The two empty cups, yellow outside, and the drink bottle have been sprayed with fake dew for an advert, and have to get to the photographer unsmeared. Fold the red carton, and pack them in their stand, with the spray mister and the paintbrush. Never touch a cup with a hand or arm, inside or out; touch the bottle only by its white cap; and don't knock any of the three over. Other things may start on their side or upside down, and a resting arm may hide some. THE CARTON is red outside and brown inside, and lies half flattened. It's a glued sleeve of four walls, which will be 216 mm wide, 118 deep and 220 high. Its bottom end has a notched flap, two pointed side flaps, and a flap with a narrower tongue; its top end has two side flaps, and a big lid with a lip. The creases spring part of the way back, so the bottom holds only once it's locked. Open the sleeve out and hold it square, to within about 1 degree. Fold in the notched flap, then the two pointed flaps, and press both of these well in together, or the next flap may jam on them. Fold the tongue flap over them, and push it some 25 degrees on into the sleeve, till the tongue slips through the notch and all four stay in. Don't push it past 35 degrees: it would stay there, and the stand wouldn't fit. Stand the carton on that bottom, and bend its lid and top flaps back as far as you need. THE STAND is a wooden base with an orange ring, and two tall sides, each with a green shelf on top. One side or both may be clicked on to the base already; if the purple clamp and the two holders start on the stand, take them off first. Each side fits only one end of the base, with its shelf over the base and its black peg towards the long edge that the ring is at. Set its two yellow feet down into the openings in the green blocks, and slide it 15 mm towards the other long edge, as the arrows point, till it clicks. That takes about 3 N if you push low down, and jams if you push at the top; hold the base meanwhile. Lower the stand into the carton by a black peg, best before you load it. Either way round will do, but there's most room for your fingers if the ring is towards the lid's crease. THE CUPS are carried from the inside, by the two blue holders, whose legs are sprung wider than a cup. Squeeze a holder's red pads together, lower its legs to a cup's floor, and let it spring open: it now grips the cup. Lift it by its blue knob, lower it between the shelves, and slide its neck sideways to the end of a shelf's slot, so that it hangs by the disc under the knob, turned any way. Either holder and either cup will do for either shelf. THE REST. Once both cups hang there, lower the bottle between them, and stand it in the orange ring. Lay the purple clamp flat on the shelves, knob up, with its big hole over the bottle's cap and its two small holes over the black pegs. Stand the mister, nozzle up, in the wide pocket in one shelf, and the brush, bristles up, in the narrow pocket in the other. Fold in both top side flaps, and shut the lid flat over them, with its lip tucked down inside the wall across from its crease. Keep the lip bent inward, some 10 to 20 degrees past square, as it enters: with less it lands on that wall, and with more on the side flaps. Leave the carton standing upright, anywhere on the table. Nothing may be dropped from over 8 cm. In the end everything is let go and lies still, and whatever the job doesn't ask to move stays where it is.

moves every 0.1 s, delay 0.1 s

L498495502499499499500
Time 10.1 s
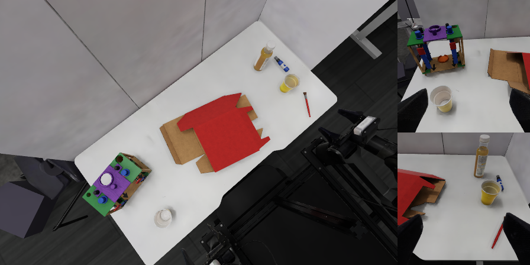C579 R623676299444548568577499564100 L497668201441546566577505564100

L496490505497499498500
L487478513494497496500
L481469520492496494500
L475468525492496493500
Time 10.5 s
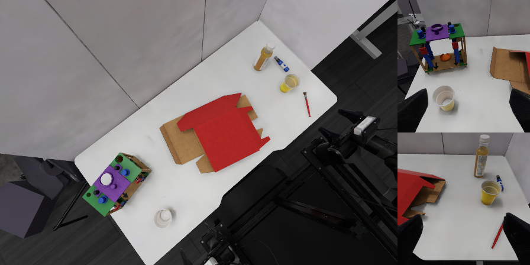C579 R623676299444548568577499564100 L495664203441552562575506566100

L472471527494497494500
L472476527495498494500
L469480526496497495500
L466483526496497495500
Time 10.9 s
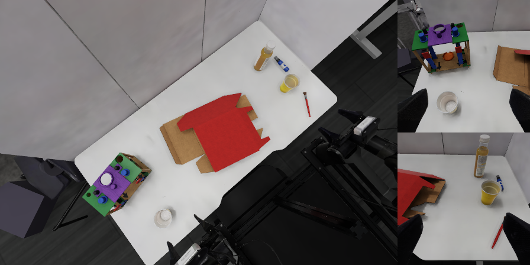C579 R623676299444548568577499564100 L487656211443563554573507568100

L464485526496497495500
L463489527497498495500
L462493526497497495500
L461495524498497495500
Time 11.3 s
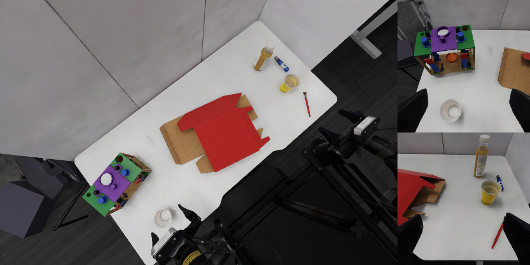C579 R623676299444548568577499564100 L477653218446569548570507571100

L460499523498497495460
L459501522498497495460
L460503521498498496460
L459506519499498496473
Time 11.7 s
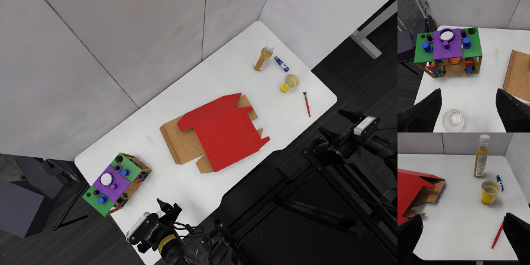C579 R623676299444548568577499564100 L464654225449576542568505573066

L459510518499498495486
L459510517499497496500
L460513516499497496500
L459515514499497496500
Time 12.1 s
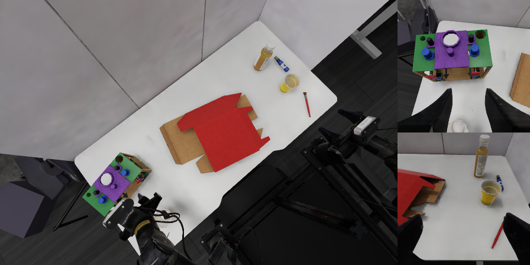C579 R623676299444548568577499564100 L450659231455582536566503575039

L460515512500497496500
L473509509
L477508507501499499500
L478508507501499499500
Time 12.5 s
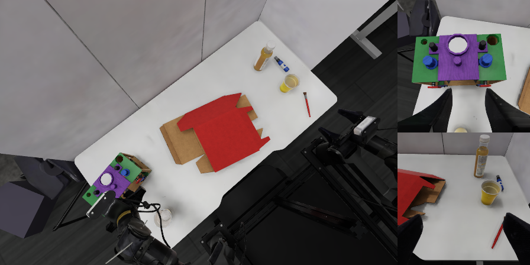C579 R623676299444548568577499564100 L439665233458585532563502577039

L477509507501499499500
L480509506501499499500
L483506505
L486503504501499500500
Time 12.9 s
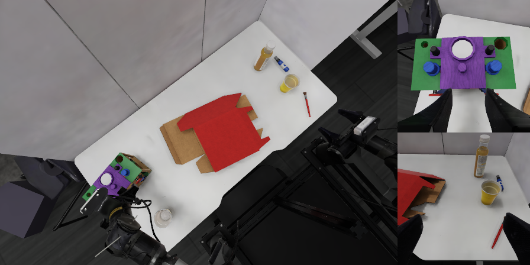C579 R623676299444548568577499564100 L433670235460586531563501578039

L488502504
L489502504
L489503503501499500500
L488502504
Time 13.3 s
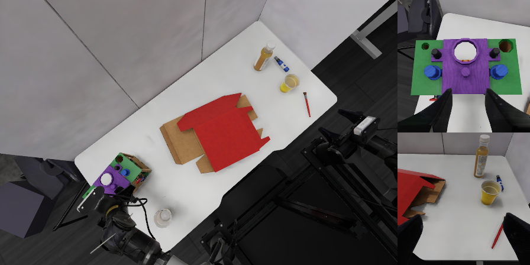C579 R623676299444548568577499564100 L431672235461587530562501578039

L489502504
L492500503
L494499503
L495497503
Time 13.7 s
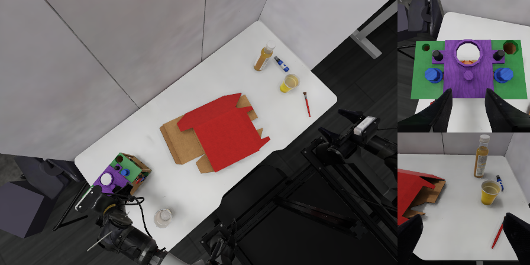C579 R623676299444548568577499564100 L429673235462588529562500579039

L495497503
L495497503
L496497503
L497497503
L498498502
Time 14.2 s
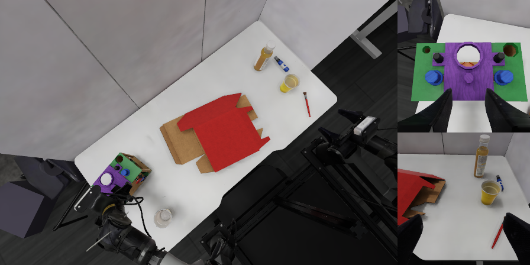C579 R623676299444548568577499564100 L428673236461587530562500579039

hold
hold
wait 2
L499504501
L497507502500500499500
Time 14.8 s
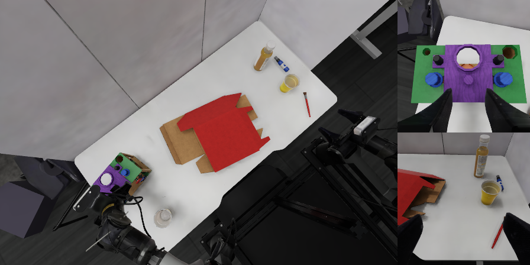C579 R623676299444548568577499564100 L427672236461587531562500579039

L495514504
L493519506
L495516505
L497516505
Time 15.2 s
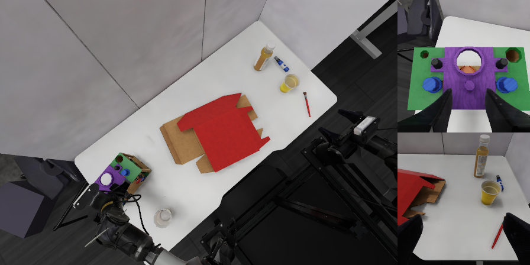C579 R623676299444548568577499564100 L425675237461586531561500579039

L498516505
L497515504
L499513503
L500511503
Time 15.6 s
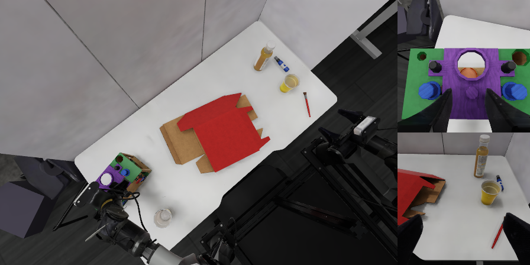C579 R623676299444548568577499564100 L423680238460586531561500579039

L500511503
L500511504
L501510504
L501509504
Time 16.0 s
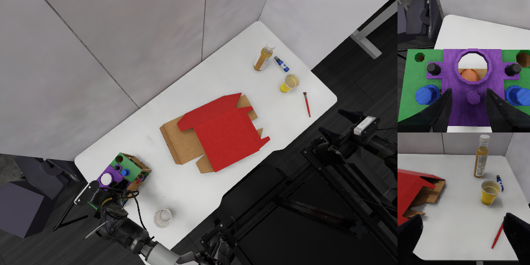C579 R623676299444548568577499564100 L422682239460586531561500579039

L502509504
L503507503
L503505502
L504504502
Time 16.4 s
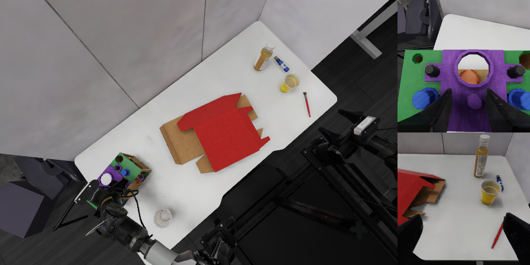C579 R623676299444548568577499564100 L421684239460586531561500580039

L504504502
L504504502
L504504502
L504503502500500498461
L502502501500500499461
L501501500500500499477
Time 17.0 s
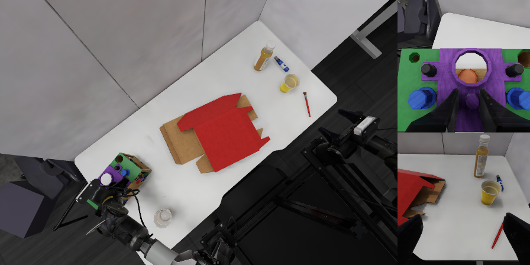C579 R623676299444548568577499564100 L422684240461587531561499579020

L501501499499500499485
L501501499499500499485
L501501499500500499485
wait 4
L501499499
L501497500
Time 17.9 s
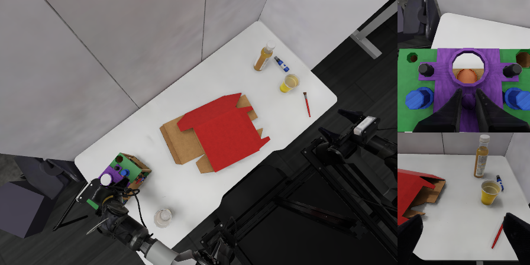C579 R623676299444548568577499564100 L422684240461587531562499579016

L501492500
L500487500
L500482500
L499478500
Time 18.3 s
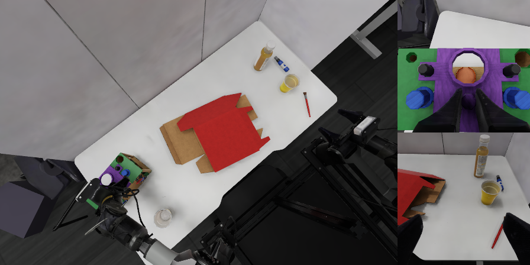C579 R623676299444548568577499564100 L423684240463588531562499579016

L498476500
L498475499
L500475505500500502490
L501476510500501502490
